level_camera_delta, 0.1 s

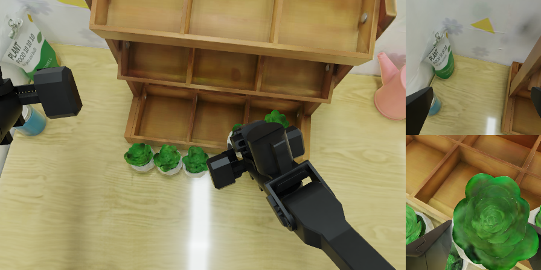R 84 644 203, -25 72 64, 93 -1 37, 51. L -263 415 228, -11 62 78, 99 0 14, 86. Camera 764, 0 95 32, 100 0 0

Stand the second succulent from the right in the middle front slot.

R470504519502523502493 L500500500
